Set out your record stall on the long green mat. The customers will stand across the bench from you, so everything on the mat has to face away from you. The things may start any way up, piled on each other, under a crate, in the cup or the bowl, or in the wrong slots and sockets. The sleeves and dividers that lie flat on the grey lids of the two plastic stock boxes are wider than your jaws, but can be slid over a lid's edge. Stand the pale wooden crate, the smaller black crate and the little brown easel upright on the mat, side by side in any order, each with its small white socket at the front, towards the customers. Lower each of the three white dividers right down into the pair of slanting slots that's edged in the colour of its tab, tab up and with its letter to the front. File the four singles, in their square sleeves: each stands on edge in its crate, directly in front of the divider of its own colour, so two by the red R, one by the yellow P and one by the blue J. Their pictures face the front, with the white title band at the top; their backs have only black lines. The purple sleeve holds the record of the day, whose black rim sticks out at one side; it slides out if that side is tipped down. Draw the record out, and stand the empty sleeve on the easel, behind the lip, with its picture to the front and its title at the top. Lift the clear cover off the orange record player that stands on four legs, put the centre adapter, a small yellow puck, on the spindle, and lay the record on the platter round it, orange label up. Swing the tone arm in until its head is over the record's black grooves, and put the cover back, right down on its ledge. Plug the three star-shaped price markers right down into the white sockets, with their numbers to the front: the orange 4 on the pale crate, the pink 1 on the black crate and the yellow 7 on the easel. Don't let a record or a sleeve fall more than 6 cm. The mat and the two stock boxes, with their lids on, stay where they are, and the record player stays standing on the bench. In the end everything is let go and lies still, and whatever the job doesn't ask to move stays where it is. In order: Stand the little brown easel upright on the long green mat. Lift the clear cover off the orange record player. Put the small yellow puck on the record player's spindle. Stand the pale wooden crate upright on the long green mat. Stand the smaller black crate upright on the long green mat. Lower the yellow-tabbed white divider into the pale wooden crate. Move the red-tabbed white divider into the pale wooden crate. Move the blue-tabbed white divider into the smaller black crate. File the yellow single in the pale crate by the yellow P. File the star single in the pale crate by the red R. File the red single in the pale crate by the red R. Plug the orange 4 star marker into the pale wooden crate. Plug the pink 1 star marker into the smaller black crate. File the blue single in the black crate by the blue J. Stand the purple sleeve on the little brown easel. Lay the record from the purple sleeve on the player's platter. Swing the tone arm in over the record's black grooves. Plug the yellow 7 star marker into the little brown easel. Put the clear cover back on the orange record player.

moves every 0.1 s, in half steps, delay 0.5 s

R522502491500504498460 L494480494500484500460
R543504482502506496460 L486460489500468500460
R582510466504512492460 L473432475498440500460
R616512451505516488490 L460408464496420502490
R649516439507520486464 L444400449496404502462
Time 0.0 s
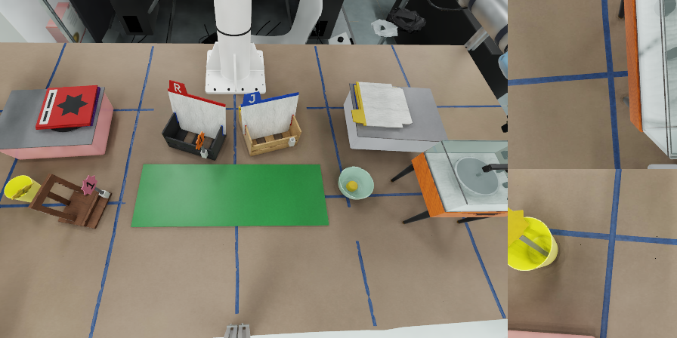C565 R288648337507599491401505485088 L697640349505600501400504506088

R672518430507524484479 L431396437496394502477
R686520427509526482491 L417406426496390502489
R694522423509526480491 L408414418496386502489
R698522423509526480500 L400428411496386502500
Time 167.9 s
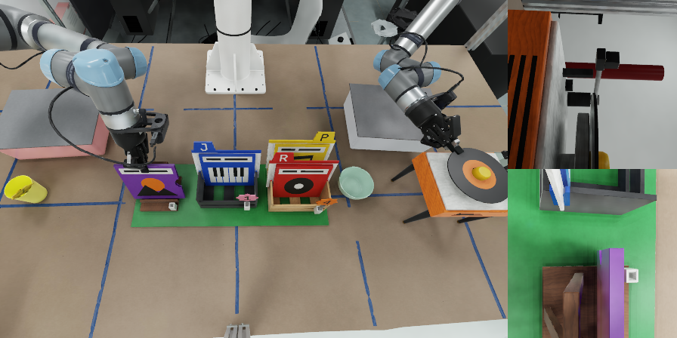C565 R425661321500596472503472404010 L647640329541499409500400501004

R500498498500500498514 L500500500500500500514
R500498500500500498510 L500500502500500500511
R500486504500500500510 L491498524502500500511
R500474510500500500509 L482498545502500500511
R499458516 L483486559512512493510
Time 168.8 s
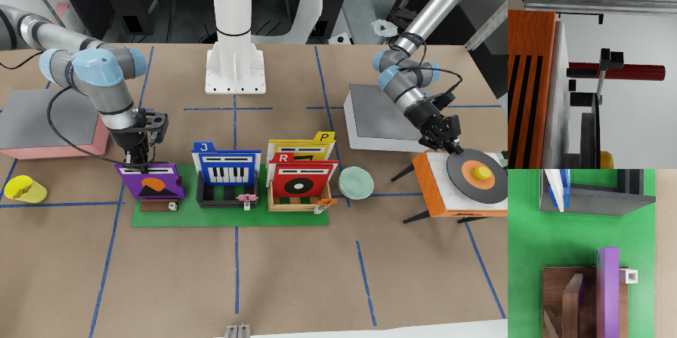C565 R425660321501596472503472404021 L647640330541500409500400501015

R408458504515476517509 L527432559566568457500
R361476485525464525500 L535428556568572455500
R323492472533454532500 L540426552568574453500
R298506462536446536500 L548432544566574455500
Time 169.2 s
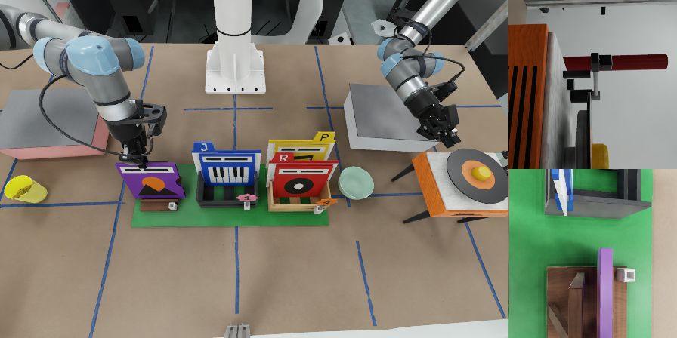C565 R424653324501596473503473404019 L646638338532508406493401490024

R282516458540442540500 L554436539566574457500
R274528457542438540500 L567446523568574455500
R272536457544438542500 L578452512570576455500
R272546457544438542500 L585460490576580452500
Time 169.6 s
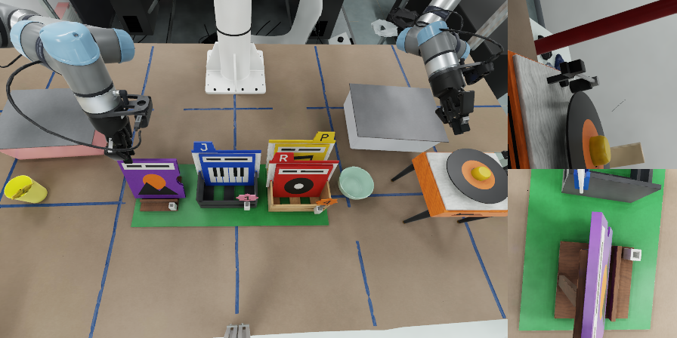C565 R413648324496598479516480403029 L650631344510532406471410467024

R272554457544438542500 L595466475582584450500
R274564457544438542500 L596470459586588450500
R276570457544438542500 L593472446588588452500
R296572460540442538500 L581476436586588454500
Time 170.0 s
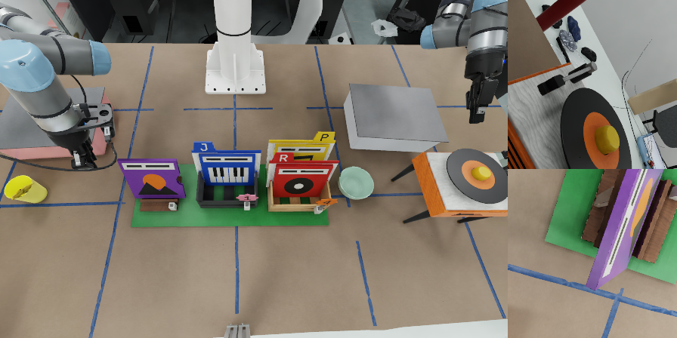C565 R387650318483598492541500409029 L656626347494555416446428457024

R313570465538448536500 L572482427586586456500
R351558473531458529500 L562490421584584456500
R383548478523466523500 L556496419584582456500
R421532486515478515500 L545498428576574462500
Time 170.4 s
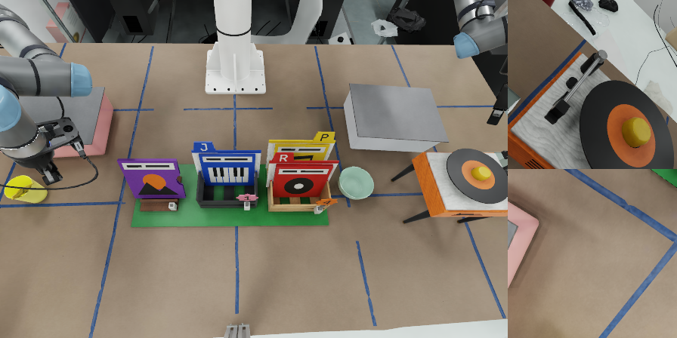C565 R360657313466594503561524425029 L667625344488580441420457458024

R450520492510486508500 L535498440568564465500
R472512495506492504500 L524496457551548476500
R486506497 L511494477533532486500
R492504500 L505496488518518493500
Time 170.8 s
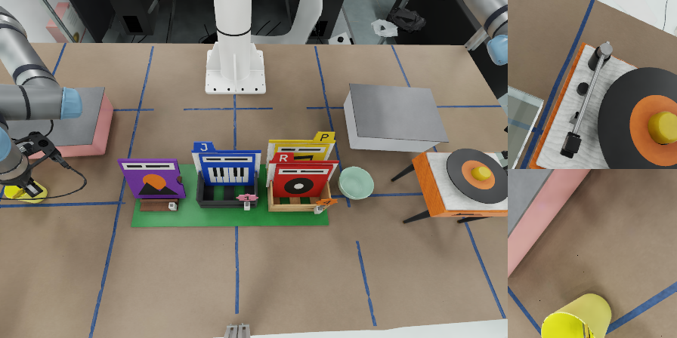C565 R339665308452588508570543443029 L675625336490595469406482473024

R494502500 L502496494508510496500
L502498498504504498500
hold
hold
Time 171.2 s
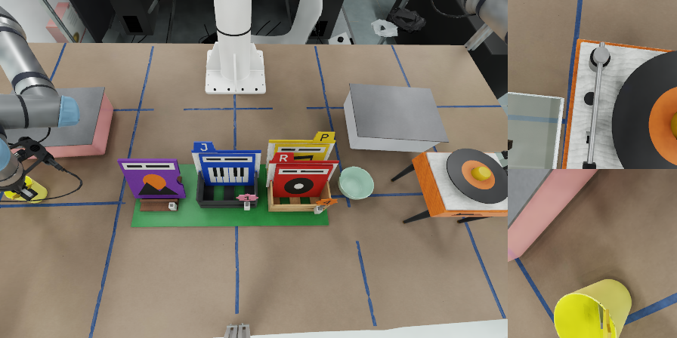C565 R334667307449586508572547449029 L679625329499600496400499494024

hold
hold
hold
hold
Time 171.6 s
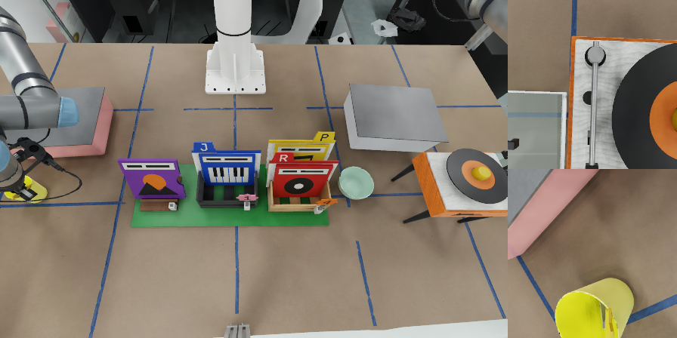C565 R333667307449585508572548450029 L679625329500600500400500498024

R494514502500502502500 L500522500
R488528503500504504500 L500546500
R478544505 L500560502
R472558507 L502570502
R472558507 L502566502
R472554507 L502562502
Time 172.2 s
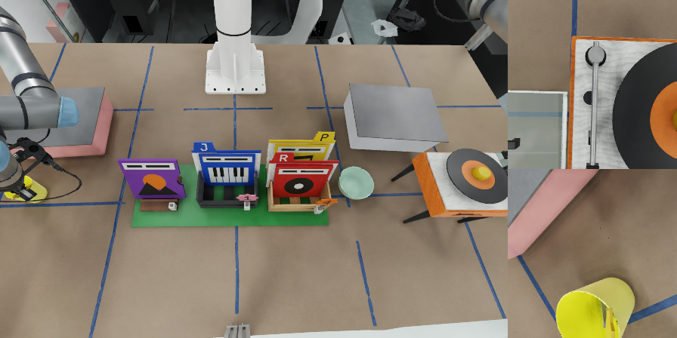C565 R333667307449585508572548450029 L679625329500600500400500498024

R480538505 L502544502
R488526503 L502530502
R494516502 L490518502500490500500
R498508502 L478510499500480500500
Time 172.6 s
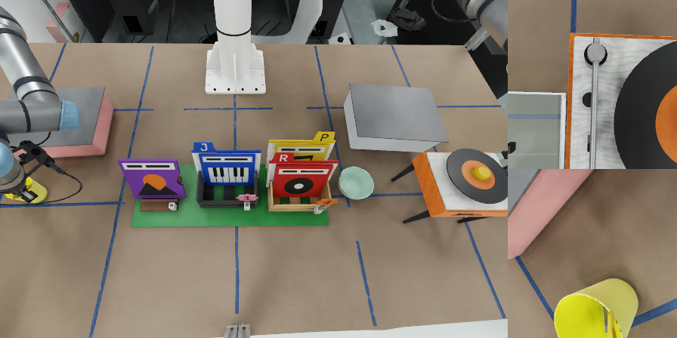C565 R330672308448585509570549449029 L679632328500600499400500498024

R500504500500500500472 L468506498500470500500
R502502500500500500472 L460502496500462500500
R502502500500500500472 L456500494500460500500
L454500492500458500500
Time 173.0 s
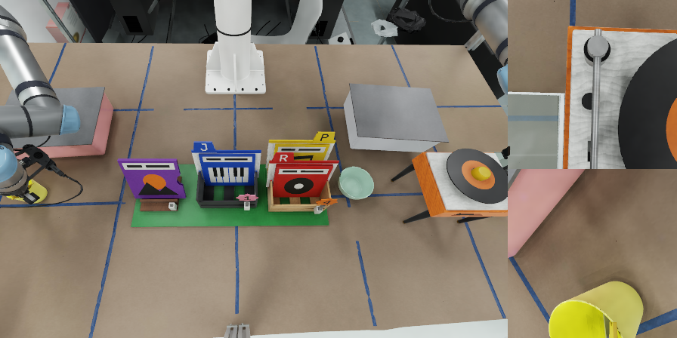C565 R327677308447585509570549448029 L679636328500600499400500497024

R502500500500500500485 L455498488500458500500
L455498486500456500500
L455498484500456500500
L455498482500456500500
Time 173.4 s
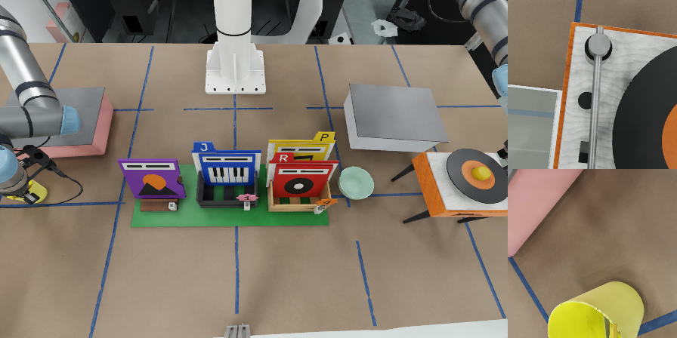C565 R327677308447585509570549448015 L676637328500600500401500485024

L457498482500458500500
L461498482500460500500
L471498487500472500500
L480498491500482500500
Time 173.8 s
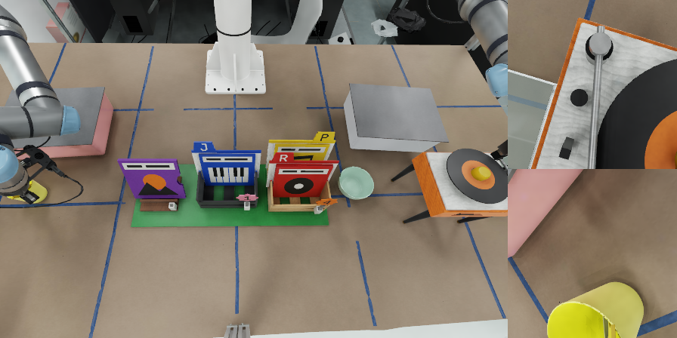C565 R327677308447584509570549448004 L670637327501600500406500467024

L486498493500490500500
L492498496
L494498498
hold
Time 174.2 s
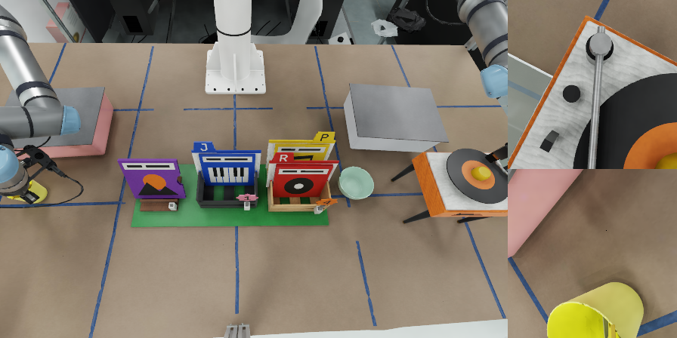C565 R327677308447584509570549448004 L666637325501600500413500451024

hold
hold
hold
hold
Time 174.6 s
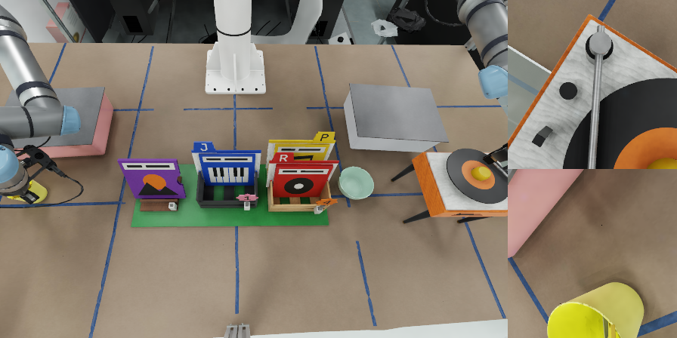C565 R327677308447584509570549448004 L664637324501600500415500447024

hold
R506478496 L506494502500504500500
R510454494 L510488504500508500500
R517424489 L512464507500508500500
R521400485 L514442505500506500500
R527386485 L532442508500496500513
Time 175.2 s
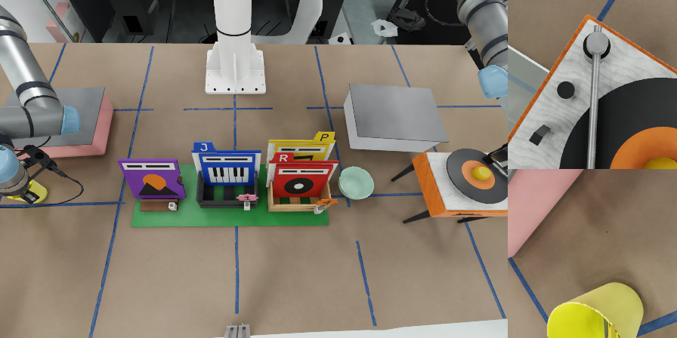C565 R327677308447585509570549448004 L664637324501600500415500447024

R533378486498504500497 L546450508498484500513
R561368489492514496497 L587472514498464500513
R584362492486524493497 L621490518498446502513
R622368494482534489497 L661516526500428502500
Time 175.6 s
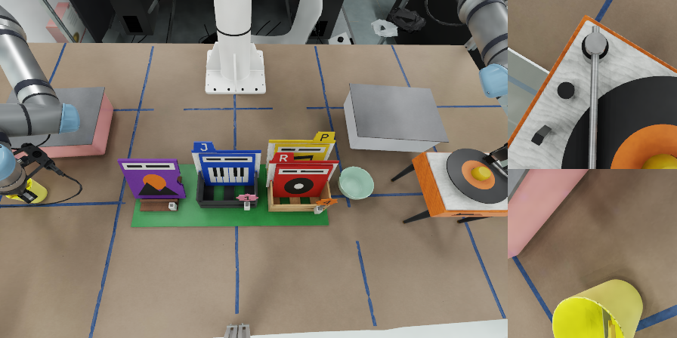C565 R329671307447585509570549448004 L665635325501600500413501450024

R650376495479542487497 L689536531500414502500
R674396496477546485497 L701562534500406502500
R692412497477548485497 L707582534500400502500
R704432496477548485497 L693612533500398500500
